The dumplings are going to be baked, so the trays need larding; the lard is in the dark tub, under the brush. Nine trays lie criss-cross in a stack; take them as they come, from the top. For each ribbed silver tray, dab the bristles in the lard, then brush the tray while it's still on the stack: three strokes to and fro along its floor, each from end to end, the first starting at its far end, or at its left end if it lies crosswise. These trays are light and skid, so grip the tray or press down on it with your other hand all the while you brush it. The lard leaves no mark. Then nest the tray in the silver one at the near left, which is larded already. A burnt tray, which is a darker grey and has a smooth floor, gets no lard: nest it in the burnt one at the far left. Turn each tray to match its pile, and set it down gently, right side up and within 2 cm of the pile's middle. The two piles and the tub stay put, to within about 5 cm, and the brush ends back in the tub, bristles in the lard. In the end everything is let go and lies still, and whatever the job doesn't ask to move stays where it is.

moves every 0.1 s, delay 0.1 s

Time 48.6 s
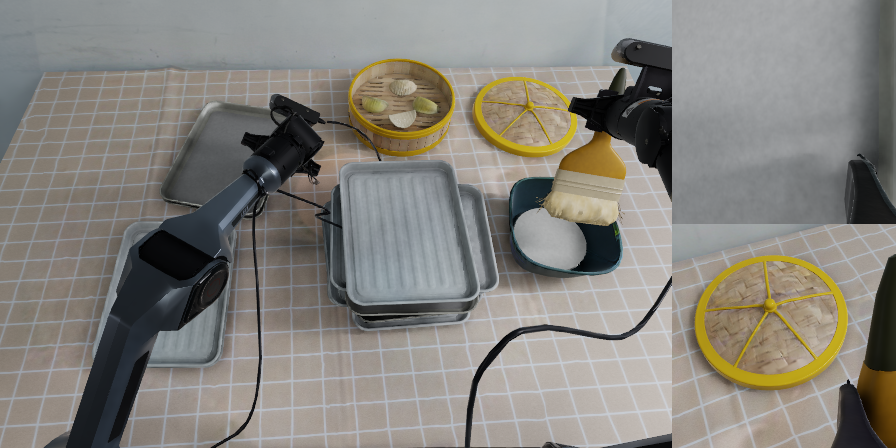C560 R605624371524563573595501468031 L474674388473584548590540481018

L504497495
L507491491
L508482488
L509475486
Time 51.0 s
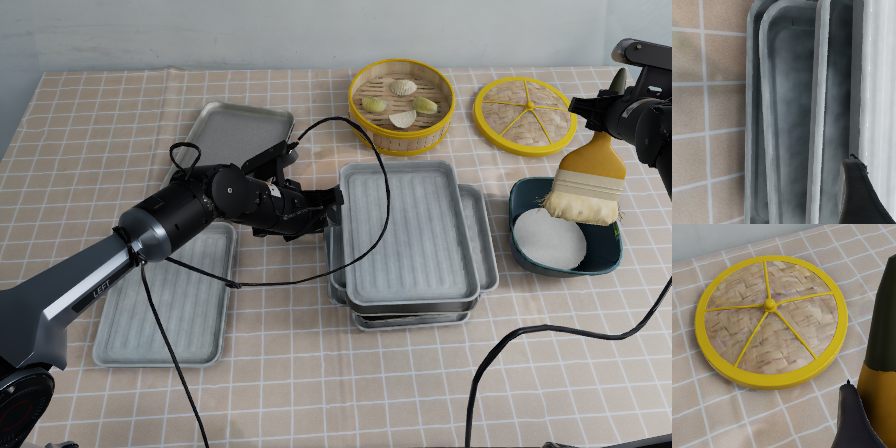C560 R605624371524563573595501468031 L501646337555578528581441503024

L503503497
L502502498
hold
hold
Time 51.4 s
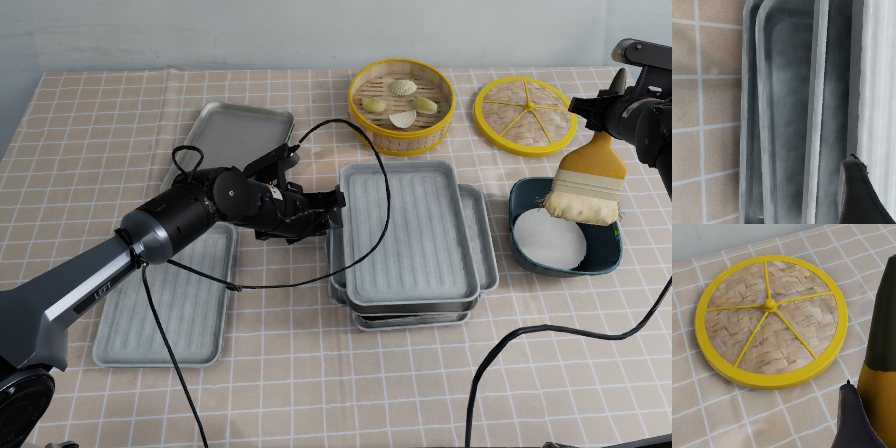C560 R605624371524563573595501468031 L502647336556578528580440505024

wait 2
R496487501 L505507503
R494473502 L510513505
R473469508500498500490 L514519507
R452472514500494501490 L515523509
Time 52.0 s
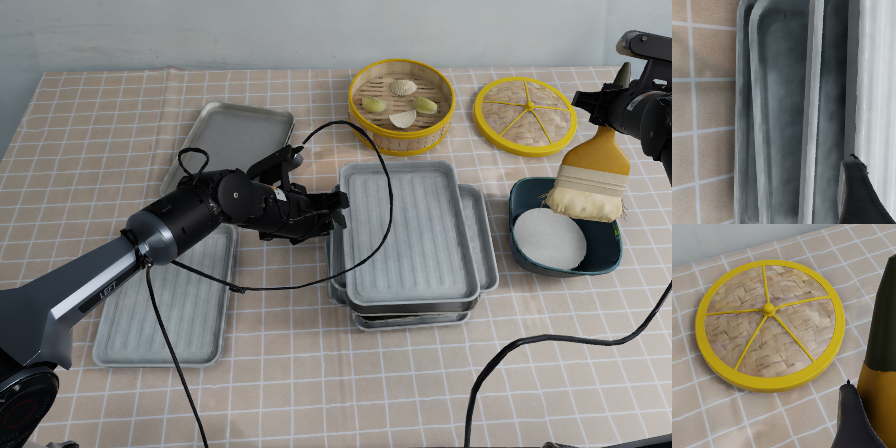C560 R604620372525563573595500468031 L504648336557577528580440504024

R432486520498490501490 L513520508
R424497523497489500490 L512515508
R420504524497487500490 L508507507
R419505524497487500490 L505502506
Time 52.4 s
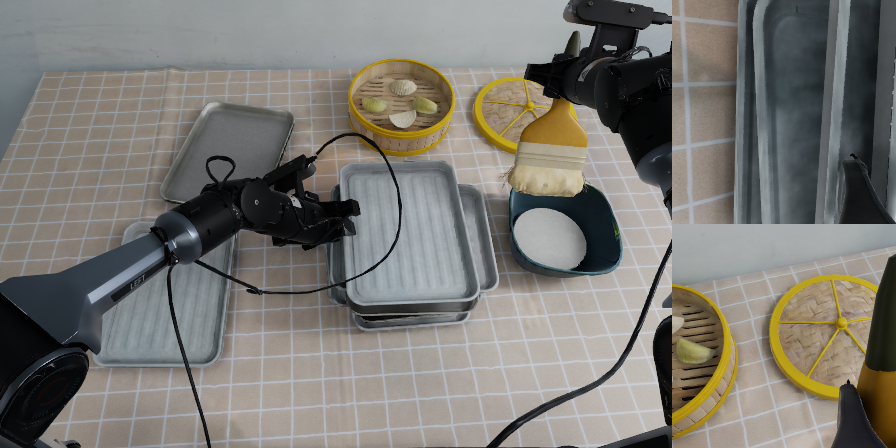C560 R582613378515563576598501479031 L507655338556578527580441505024

R419504523498487499490 L503500505501500499491
R419503522498487499490 L503500504501500499491
R420504521498488499490 L502500504501500499480
R420505520498489499490 L501501503500500500484
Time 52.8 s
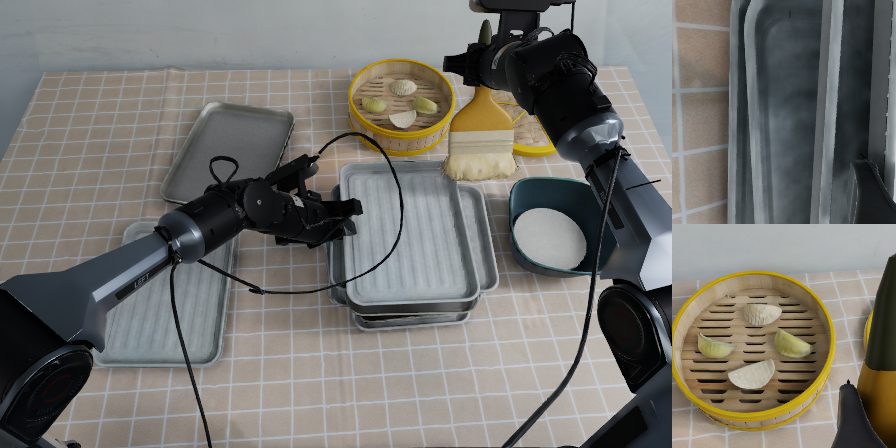C560 R554615386502565576600501496031 L508655338557578528580440504011

R433514517498493499490 L501501502500500500495
R445522514498497499490 L501500502500500500495
R468526510 L500500502500500500495
R484525506
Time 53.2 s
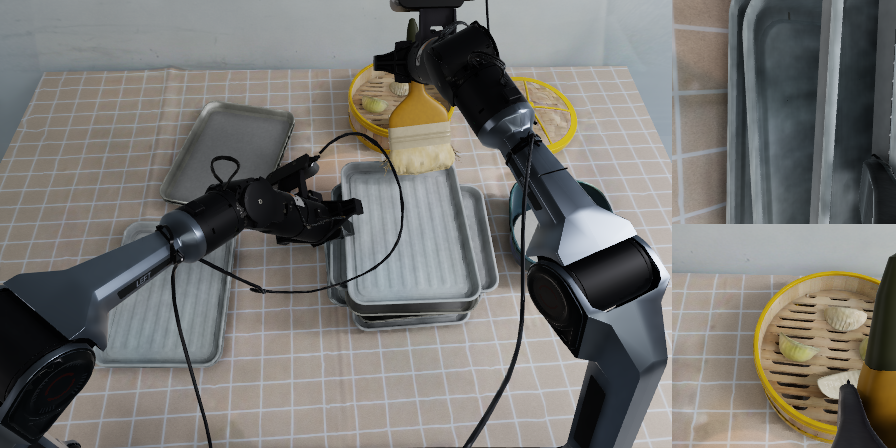C560 R532620392495566575600501505031 L508655339557577528580440504006

R494515503
R498506502
R500503502
R500503501
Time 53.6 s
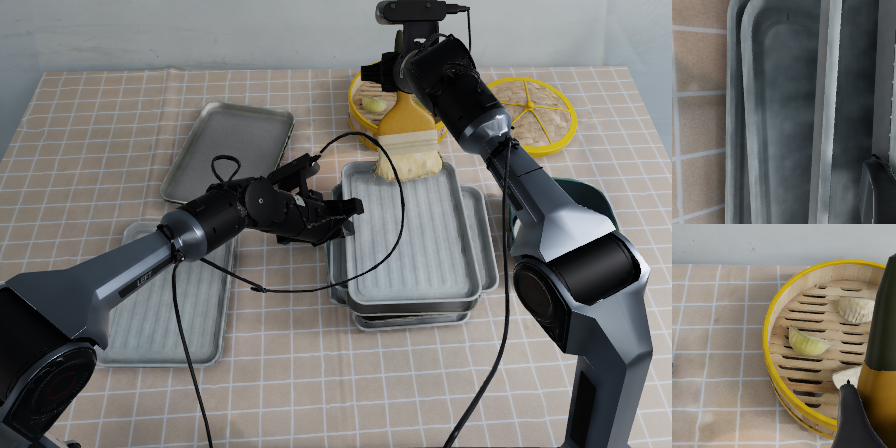C560 R529624393496566575600501504031 L508655339557577527580440504006

R499503501
R500503501
R499502501
R499502500
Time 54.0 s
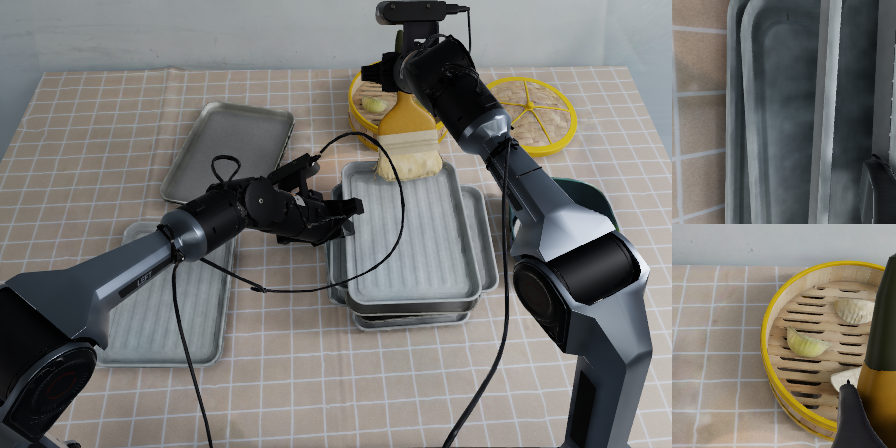C560 R530624393497566575600500504031 L508655339557577527580440504006

hold
hold
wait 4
R500506500
R500512500
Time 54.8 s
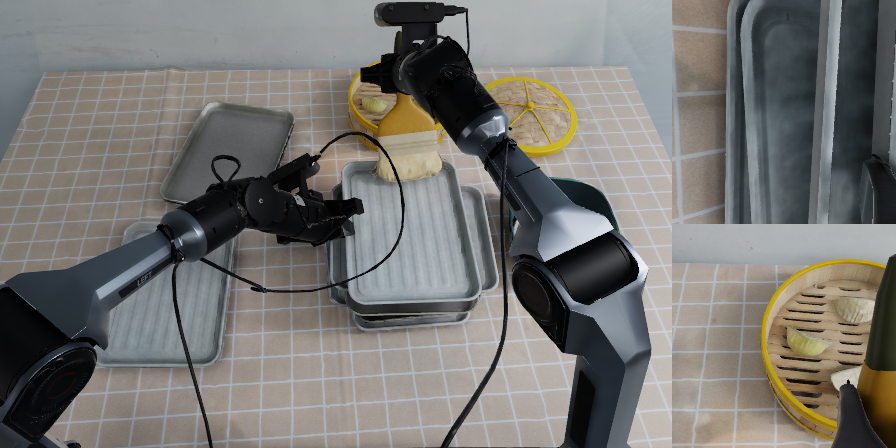C560 R529625393497566575600500504031 L508655339557577527580440504006

R500510494
R501503487
R501504470
R502505456
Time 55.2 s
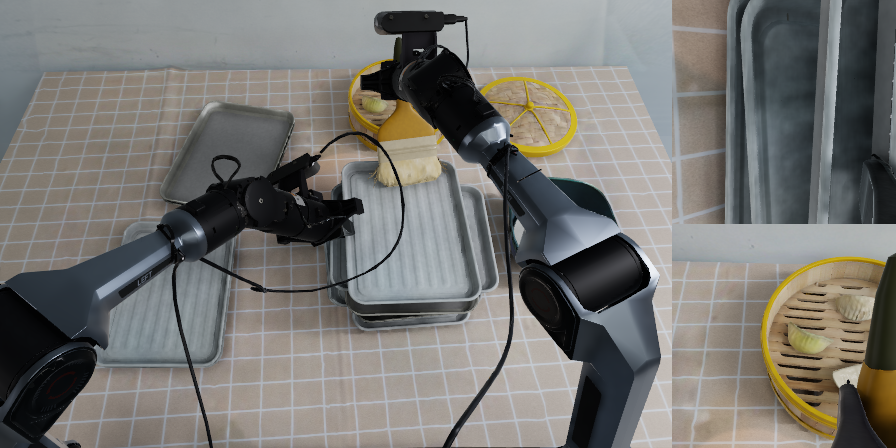C560 R529627391497565576600500504031 L508655339557577527580440504006

R503505441
R503503434
R504501430
R504500429
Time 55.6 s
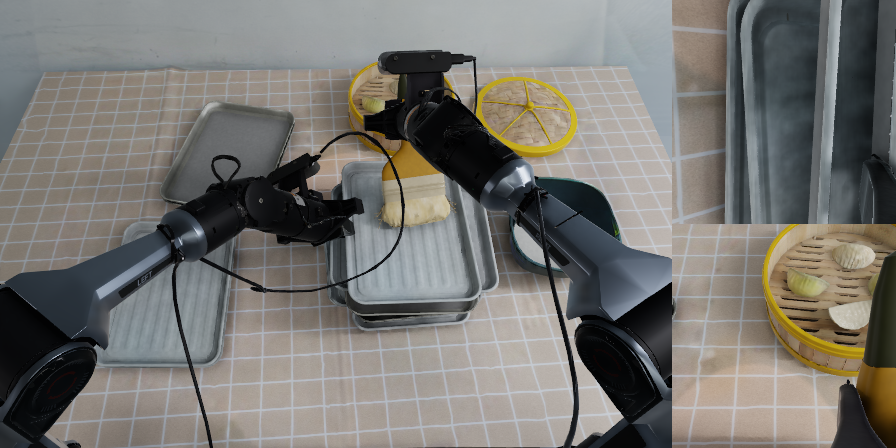C560 R530629371497567575600499504031 L508655339557577527580440504006

R504498436
R505499442
R506499458500502500490
R508499470
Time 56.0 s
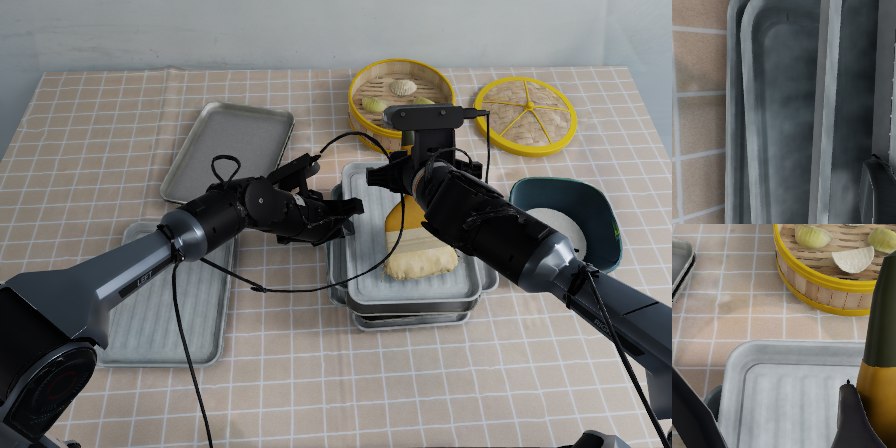C560 R530628349495565576600501506031 L508655339557577527580440504006

R507501492
R506503507
R505502528
R503500545
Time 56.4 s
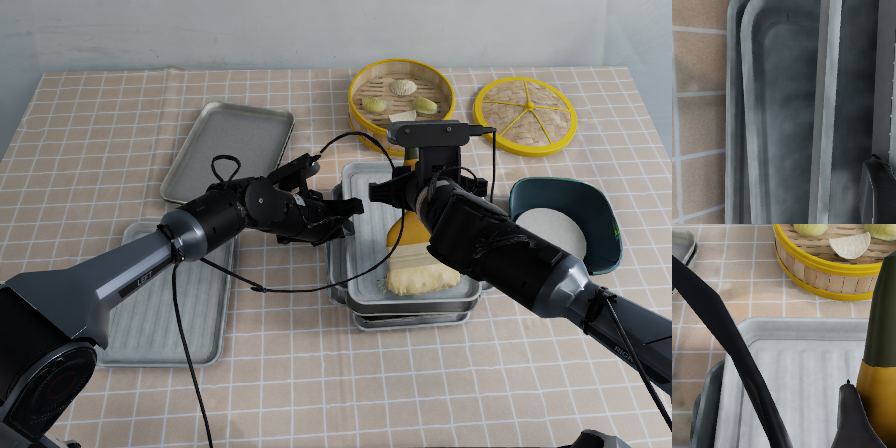C560 R531628346496565575600501504031 L508655339557577527580440504006

R500497561
R498497570
R498497574
R499498575
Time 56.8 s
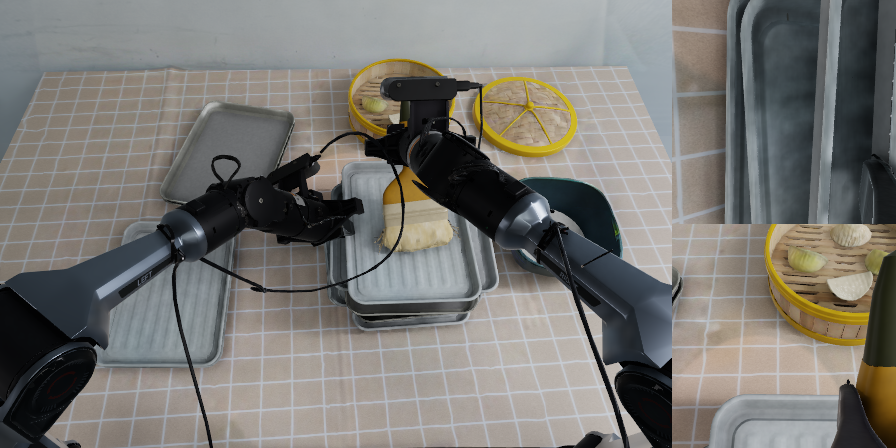C560 R530629366497566575600500503031 L508655339557577527580440504006

R499498568
R501499560
R502500542
R503500529
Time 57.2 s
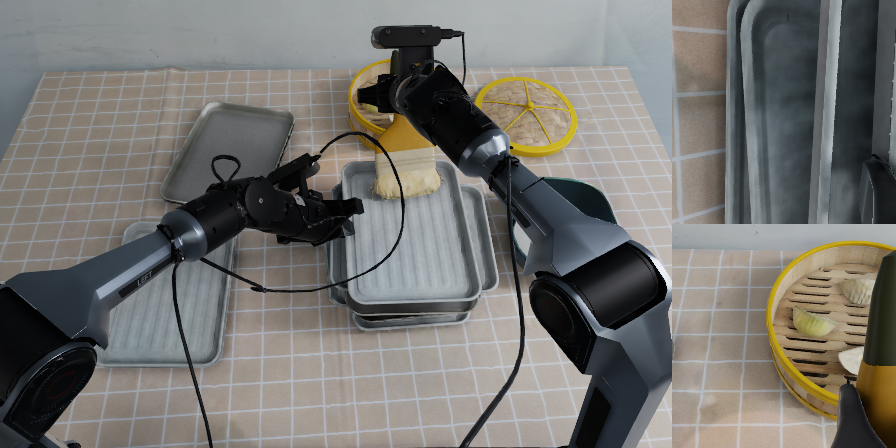C560 R528629389496565576600500504031 L508655339557577527580440504006

R504499508
R504498492
R505498472
R506498457
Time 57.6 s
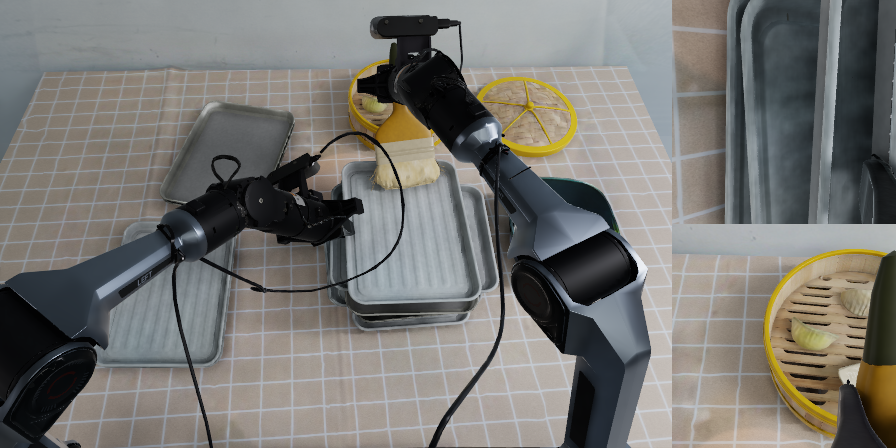C560 R529630392497567575600500504031 L508655339557577527580440504006

R504497441
R502496432
R502496428
R503496428
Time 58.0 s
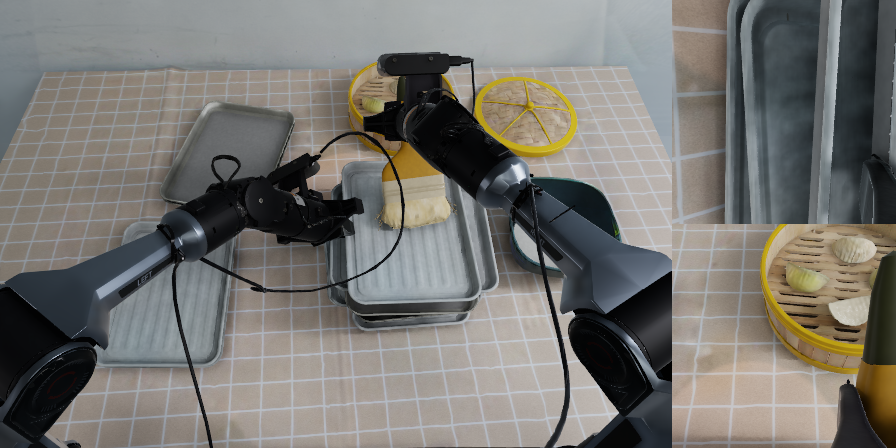C560 R530630372498568574600499504031 L508655339557577527580440504006

R504497435
R505498441
R506498457
R507499469
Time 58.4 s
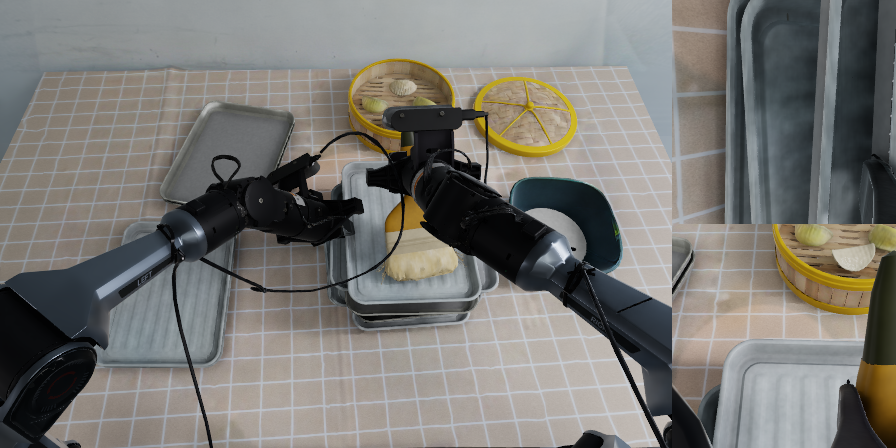C560 R530629350495566575600501505031 L508655339557577527580440504006

R508485487
R508471499
R522463509500505499490
R536460514500508500490
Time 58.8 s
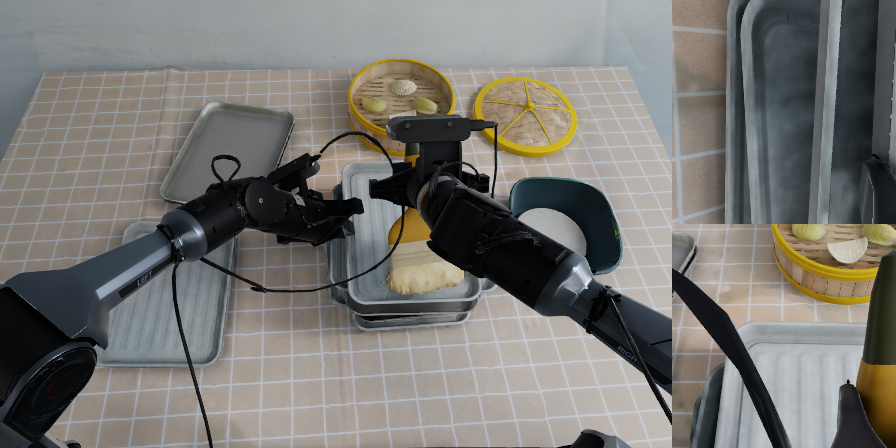C560 R531624345496565576600500505031 L508655339557577527580440504006

R561471517500515499490 L500499500
R578481517500520499490 L500498500
R586487516500523499490 L500490500
R587488515501524500490 L500482499500500499495
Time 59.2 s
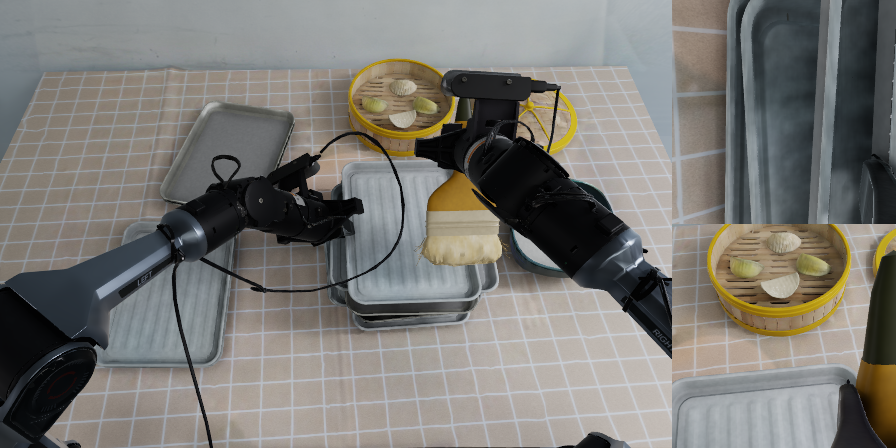C560 R549616352509564576599500489031 L508655339557578527580440504006

R571488511501518500490 L499477499
R556489508501513500490 L499473500501500498495
R531492504501507500490 L500476501502500498495
R513493502501503501490 L500479502503500497495
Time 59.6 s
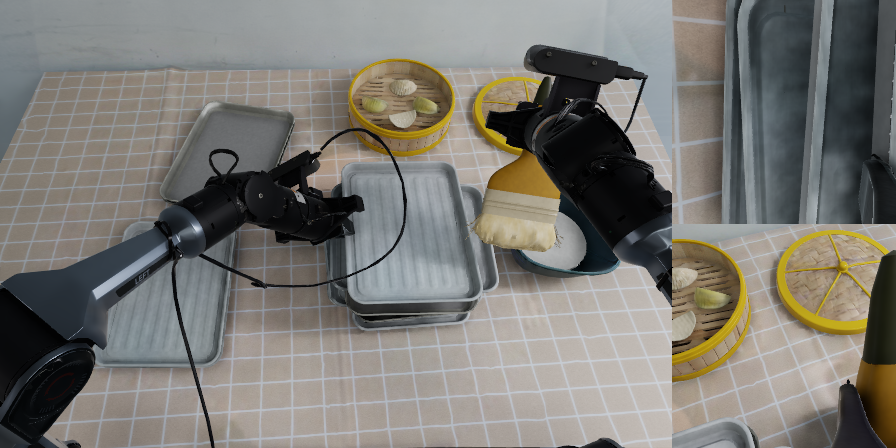C560 R572614356525564573595499469031 L508653338556579525580441505006

R503494501 L500483502503500498495
R501495501 L500484502503500498495
R501495501 L501484501503500498495
R502495501 L500484502503500498495
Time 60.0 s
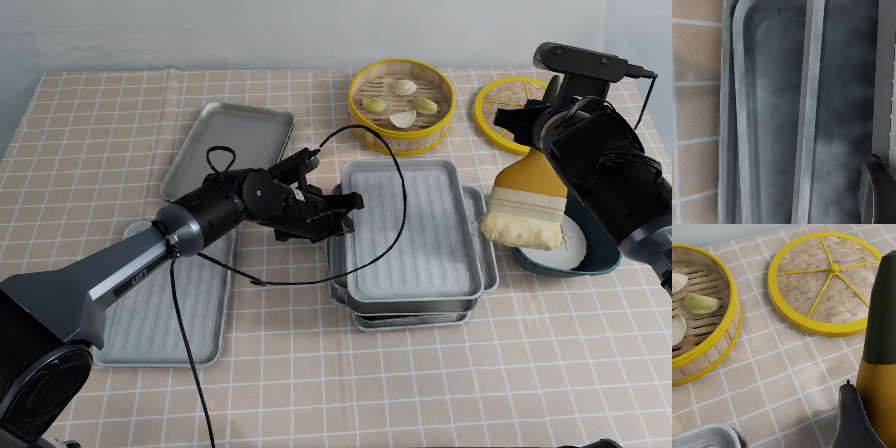C560 R574614356525564573595500468031 L508652338557578525580440505006

R502496501 L500487502503500498495
R501497500 L500492502
L500497501
hold
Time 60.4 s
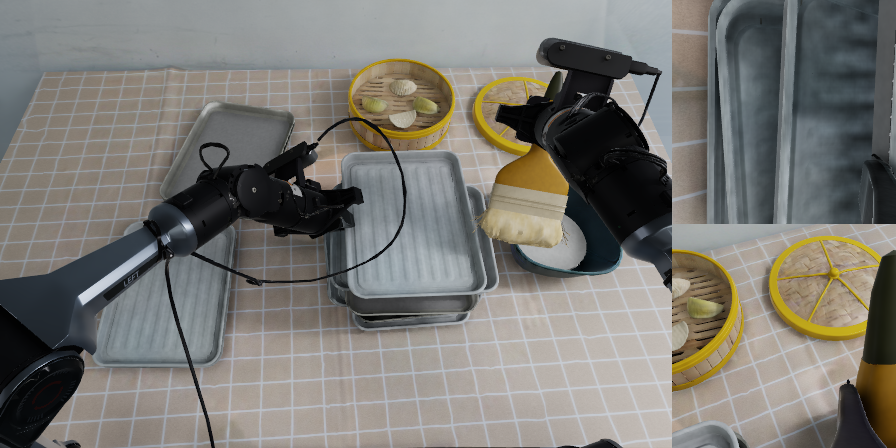C560 R574612357525563573595500468031 L508648338558577527579439504006

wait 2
R512506505 L486500498
R523512511499500500490 L472500496
R541523522497500500490 L448503491
R553534529495499500490 L432506486498501501495
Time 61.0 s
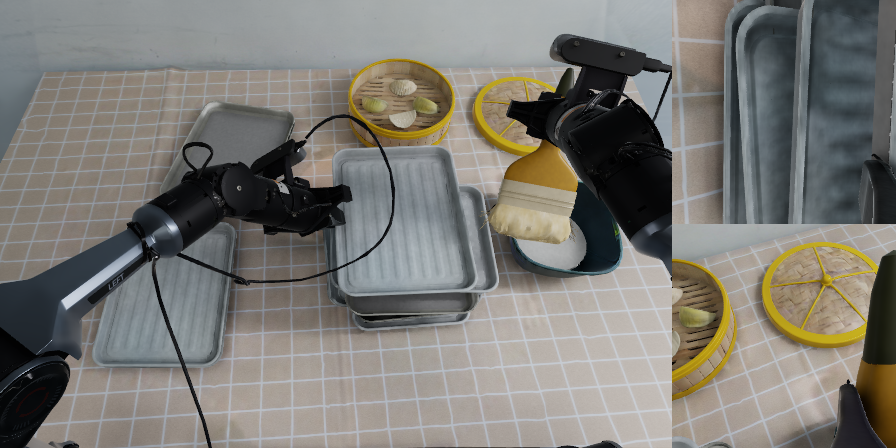C560 R579613359525563574594501467031 L502647339558576529579438503006

R558543533493499501490 L422509482498502502495
R559544534494498501490 L420509481498503501495
R544552529491498503490 L420508479498503501495
R529562523488498504490 L421508479497504500495
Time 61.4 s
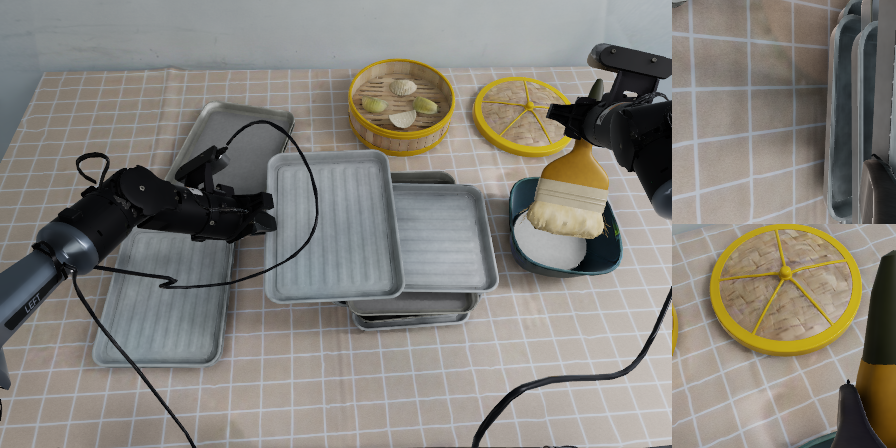C560 R599627368524570568594500466031 L475647336557576530579439503006

R512567514486499505490 L422508478497504500495
R502568508486499506490 L423508477497505499495
R499553504492500504490 L425509475497505499495
R498540502497500502490 L426510474497504498495
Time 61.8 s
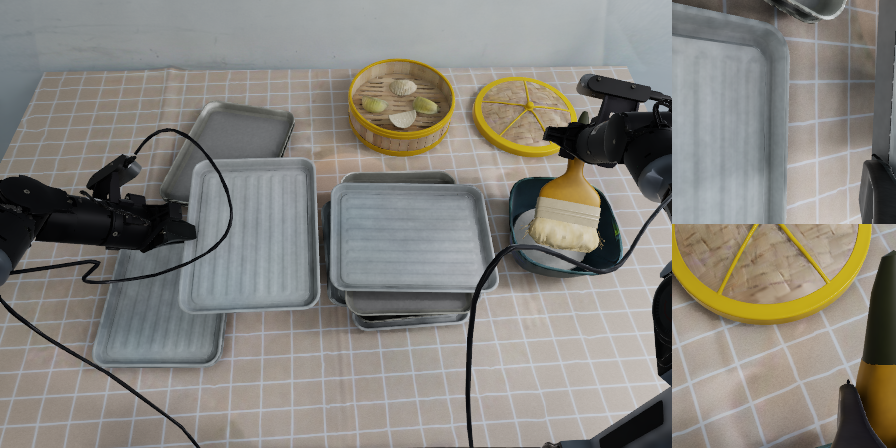C560 R604648373520581556595500467031 L446647332556577531581441502006

R499527501 L429521474497502500495
R499522499 L431531475498501501495
R500515499 L445543481496504498495
R500511498 L459553485494507494495
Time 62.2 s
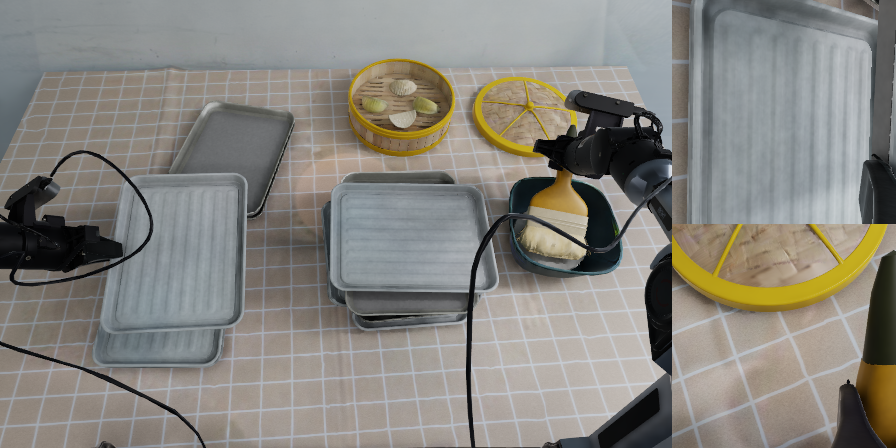C560 R604656373519581556595500468031 L419652326552579534583444503006

R500508497 L480550489493507494495
R500508497 L494541491495506495495
R499508497 L503525493497504496495
R500508497 L507515493497503496495
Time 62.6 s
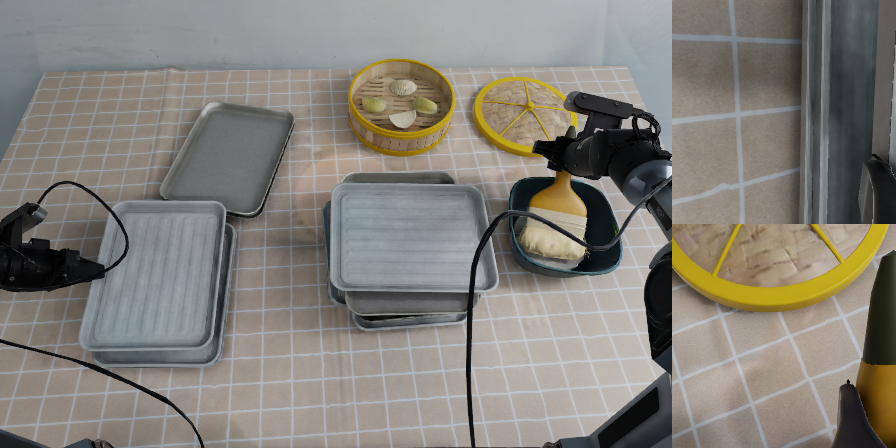C560 R604656373519581556595501468031 L409666325554579529583444501006

R500507497 L509509492496502495495
R499504499 L511508492496501494495
R500502499 L511507492496501494495
L511508491496501494495
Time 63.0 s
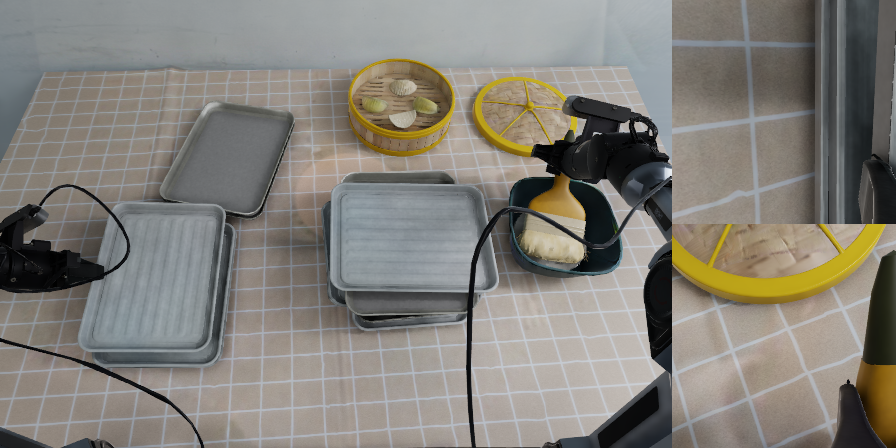C560 R604658373519581555595500467031 L408667325553580528583444500006

L510506493496501494495
L508503495498501496495
L505500497499501497495
L503499499
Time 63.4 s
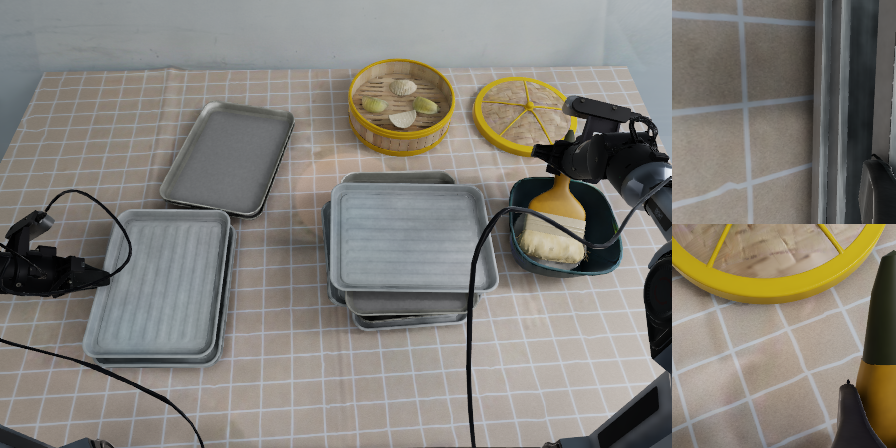C560 R604658373519581555595500467031 L410669323556578526581441501006

L502499500
hold
hold
hold
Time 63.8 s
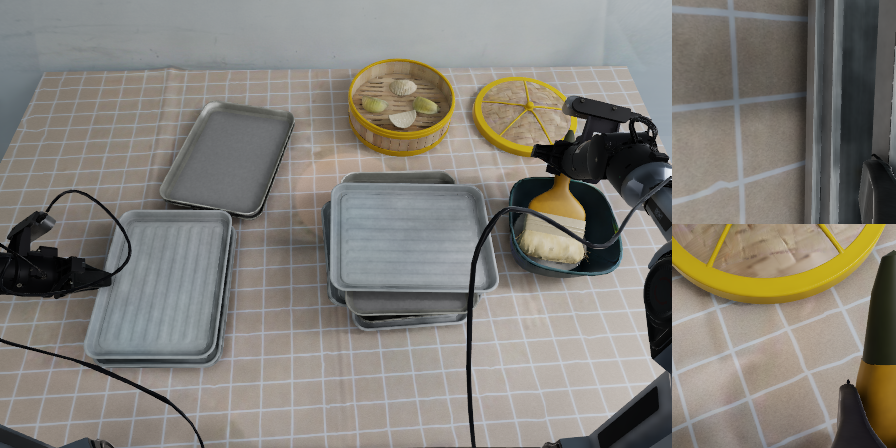C560 R604658373519581555595500467031 L411669323558578525580440501006

R500500500500500500515 L499504500
R500500500500500500515 L499508500
R500500500500500500512 L499510500
L499511500
R501503501492500503500 L498510500
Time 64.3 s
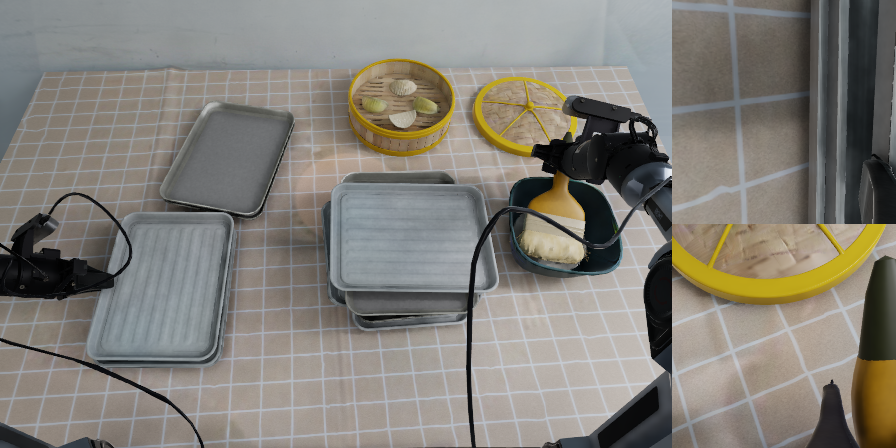C560 R604658373519581555595500467044 L412671323559577525579439500006

R502505502484500505500 L498508500
R502506501478500508500 L498505500
R501507499475500509500 L497503501
R501508497476499509500 L498501501500499501515
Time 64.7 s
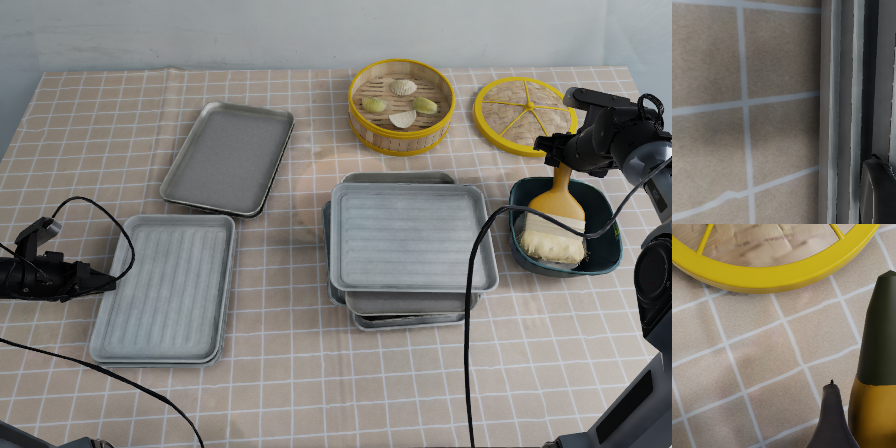C560 R605659374515590542594499467044 L412672323559577525579439500006

R500508497477499509500 L499498501500499501515
R499506496484499506500 L499498500500499501510
R498503495491500504500 L499499500
R497500496496500502460 L493494498
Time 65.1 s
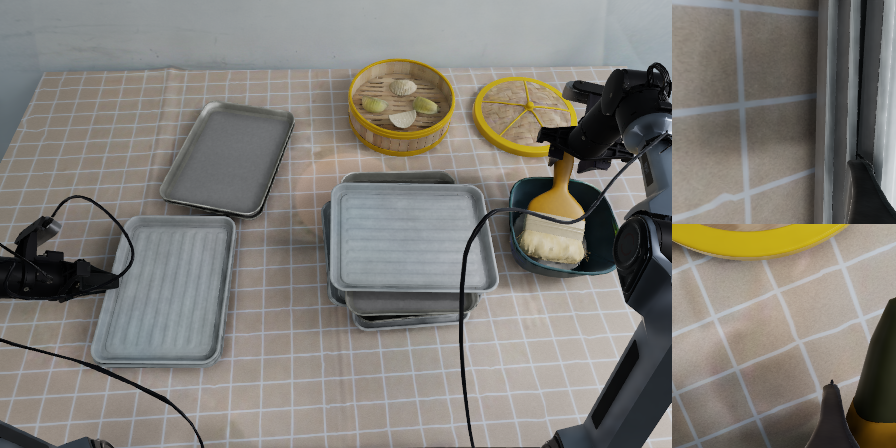C560 R606661374509597521594499467044 L412672323559576525579438501019

R497498499499500501460 L488489495
R498498499499500501470 L484479495501499504500
R498498499499500501472 L482472494501499507500
R498486499501500501472 L497468494504501509500
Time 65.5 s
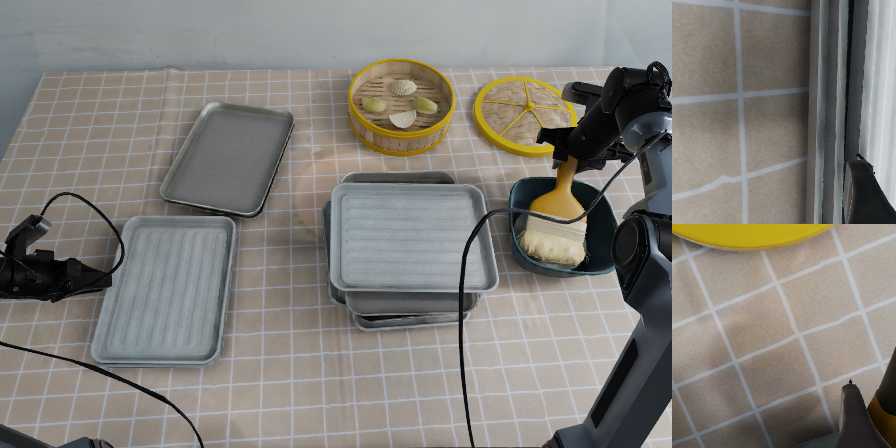C560 R606661374508598519594499467029 L410668322560576526578438501019

R498473498502500501472 L512468493506504510500
R499453498509500498490 L537468492510512510500
R501436497515500495490 L558469491512519509500
R501422492525500491490 L570474490515524511506
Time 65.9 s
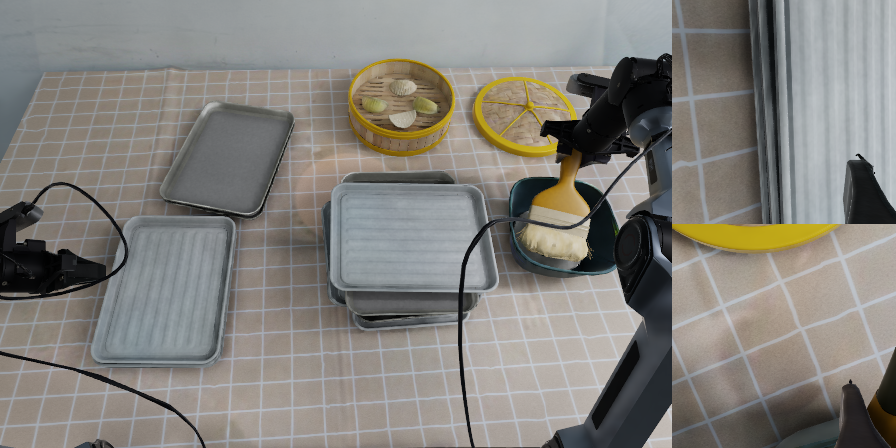C560 R605654374508597523594500467029 L416656321555578530583445491019

R500418488532500489490 L573479491519525513506
R501430488530500489490 L572487494523525516500
R501442491526500491490 L569493496525524517500
R500466496516499494490 L567496498526524517500
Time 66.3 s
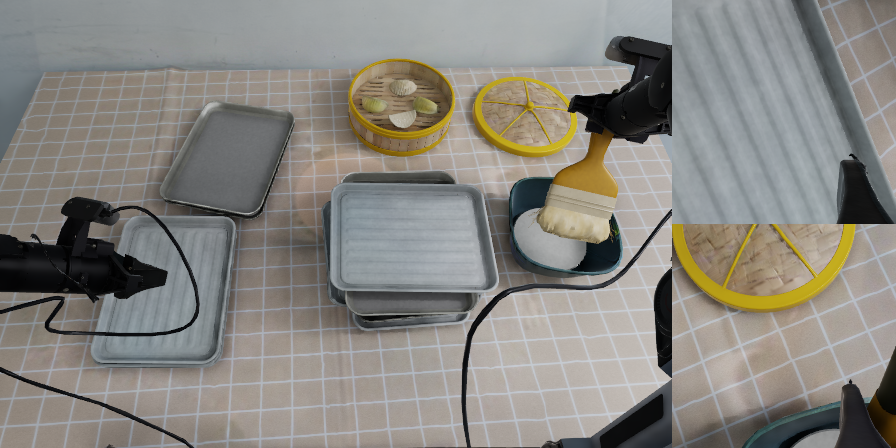C560 R606630370517585550594501467029 L443649316554579528580461455024

R500483500508499496490 L565498500527523517500
R500493501504500498490 L564498500528522516500
R500495501 L562498501528521516500
R499495501 L560496502527520515500
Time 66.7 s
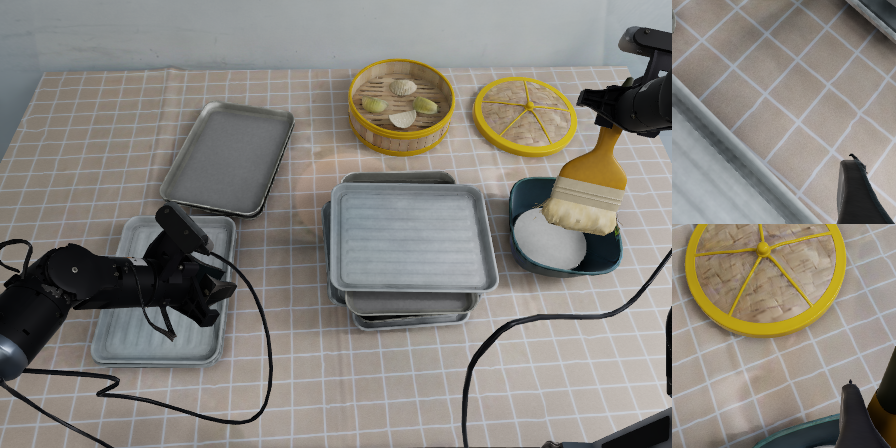C560 R606625369519580557594501467029 L467649313551580533565490425024

R499494501503499498490 L559494503527520514500
R500495501 L555494505524518512500
R500496501 L552492507523516509500
R500498500 L551490507521515507500
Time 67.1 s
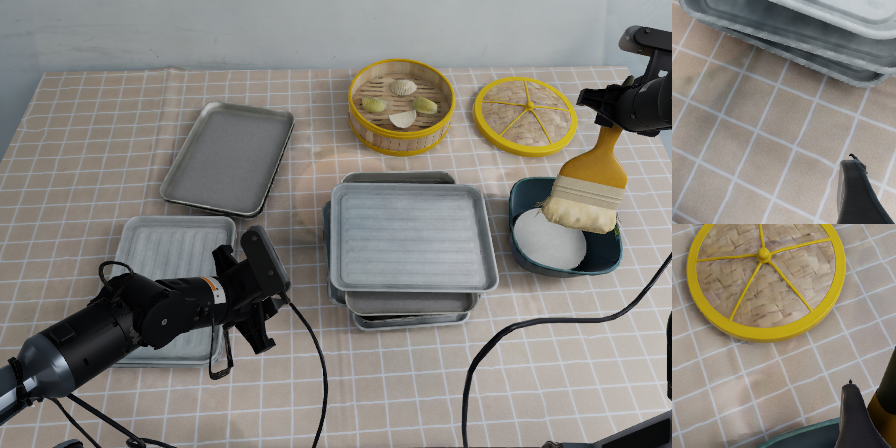C560 R606624369520578559594501467029 L486651311546580539544518412024

L553489505520515506500
L558489504520516505500
L563490502520517505500
L572491500521519505500
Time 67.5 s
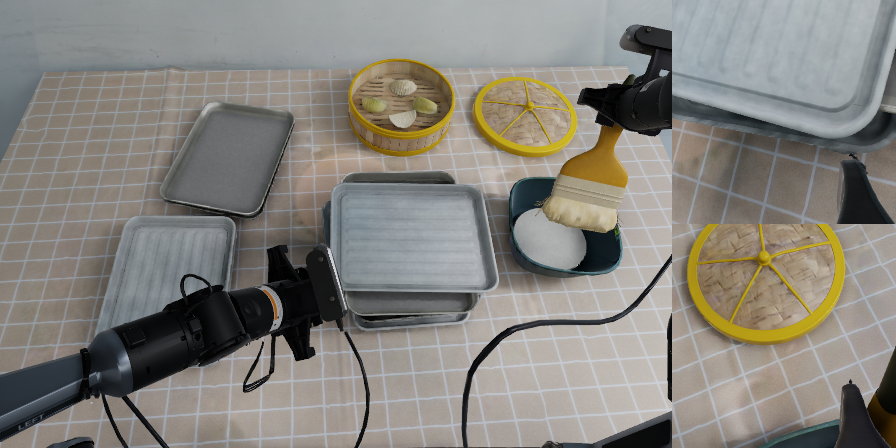C560 R606623369520578559595501467029 L501651311544578546525538411024

L579492497521520506500
L568493496517517504500
L553494497513513503500
L532494499508508500500
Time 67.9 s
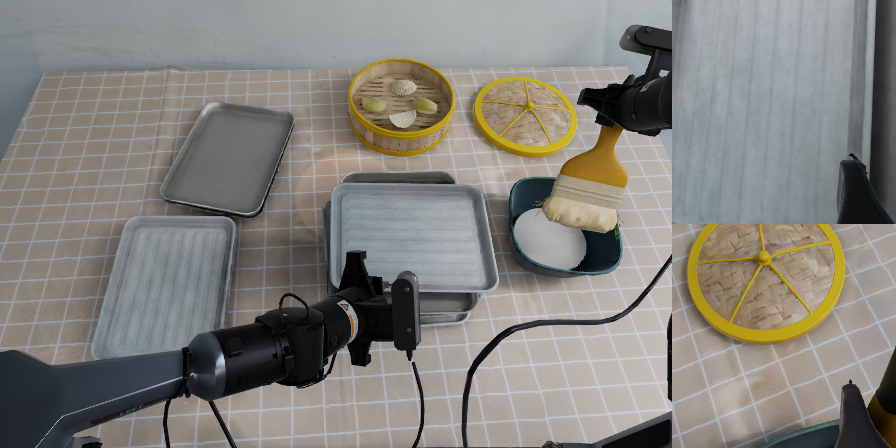C560 R606624369520578559595501467029 L523652310546572551504556417024

L518493499504505499500
L511492499503503498500
L509492499502503498500
L509492499502503497500
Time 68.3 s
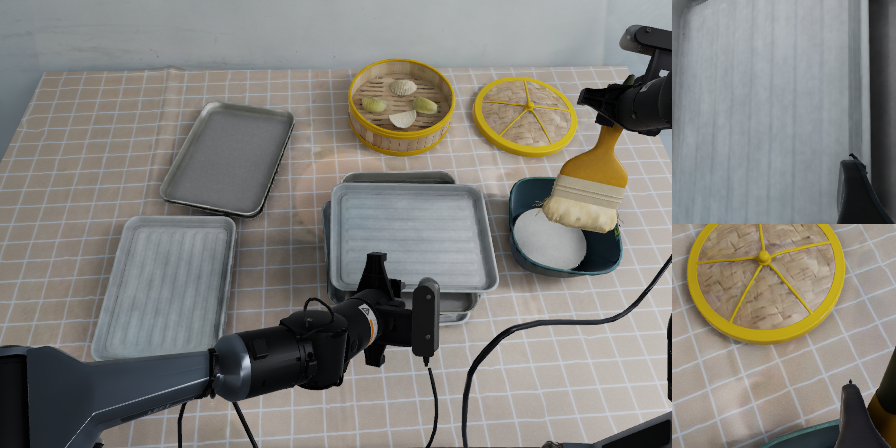C560 R606624369520578559595501467029 L527652310546572552500559419024

L509492499502503497500
L508494499501502497500
L507495499501502498500
L505497499
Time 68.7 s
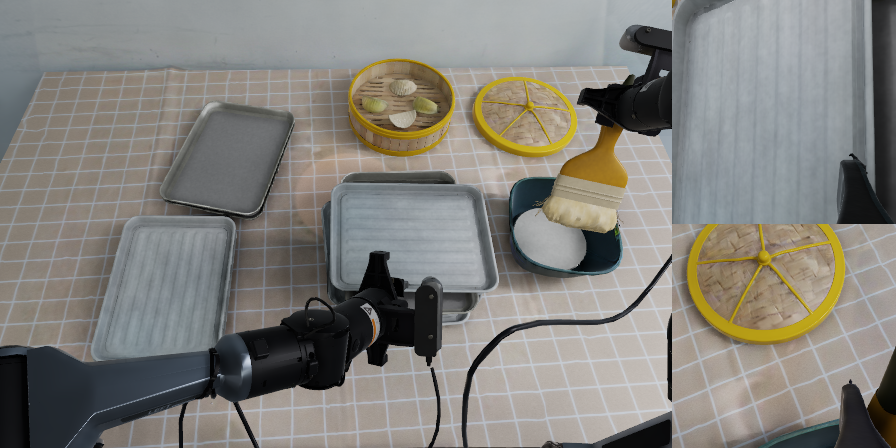C560 R606624369520578559595501467029 L528651310548571552500560420024

L502499499
hold
hold
hold
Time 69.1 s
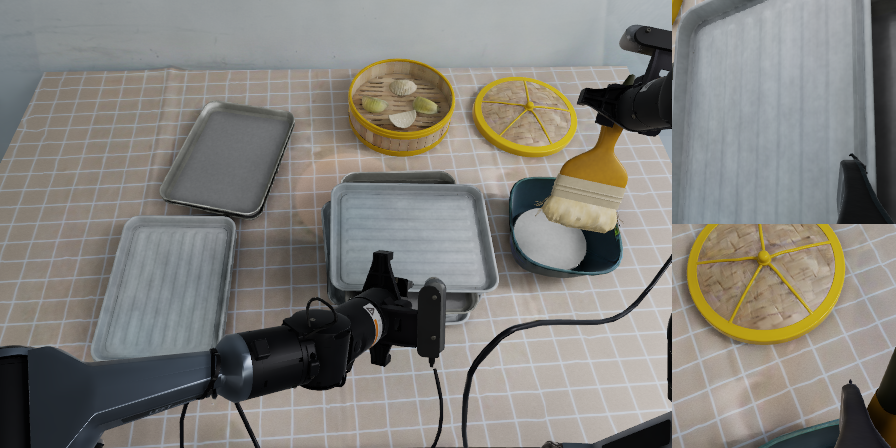C560 R606624369520578559595501467029 L529650310549570552500560420024

hold
R495490500 L504506504
R491479500 L508512509
R471477501499493500490 L512516513
R455481502499486500490 L512516516
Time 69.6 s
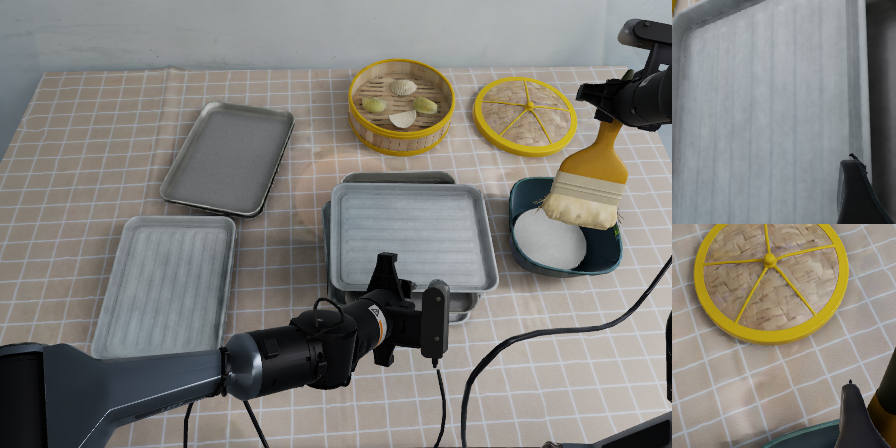C560 R604620369519578560595500469029 L531653311549570551499560420024

R436491502499478500490 L510513516
R424496501499472500490 L508510514
R417498499499469501490 L504504510
R416502495498468500490 L501500507
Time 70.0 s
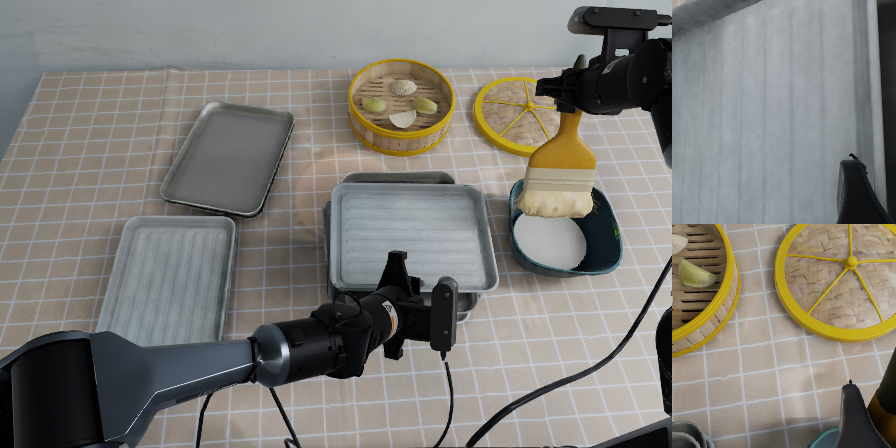C560 R583616371505577563600499494029 L535658314549570551498560420024

R417504491497467500490 L499498505501499499490
R417504488497466500490 L499498505501499499490
R417504484497464500490 L499499505500499499480
R417503483497464500490 L498500503500499500484
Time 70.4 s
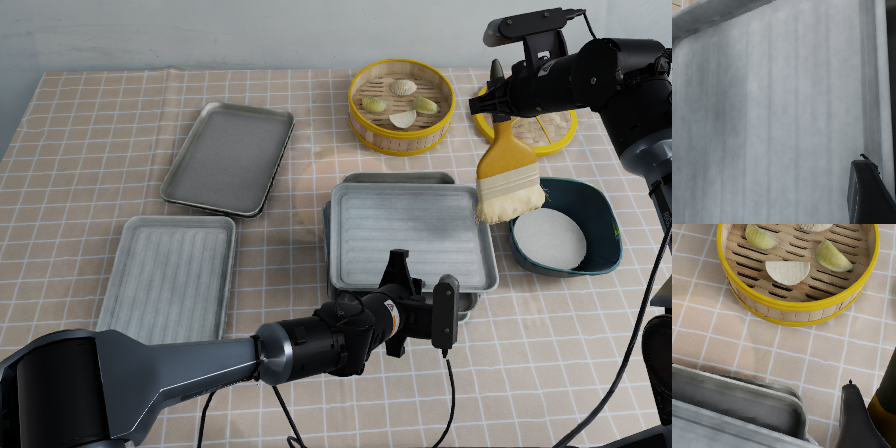C560 R556616368481578559595498532029 L535658315550570552499560420010

R418503479497463500490 L498500502500499500495
R419503476498463500490 L498500502500499500495
R420504472498462500490 L499500502500499500495
R421504470498462500490 L499500501
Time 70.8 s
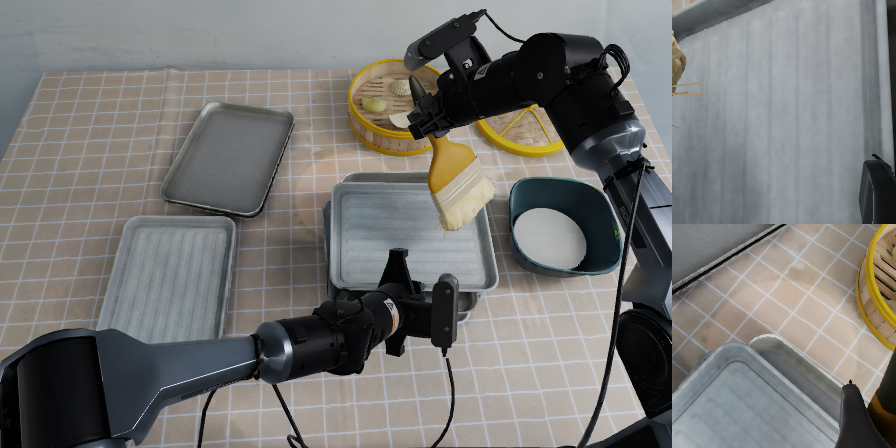C560 R529617361460579546573498568029 L535658315550570552499560420006

R422503466498463500490
R423502463499465500490
R431503465501470501490
R439504469501475501490
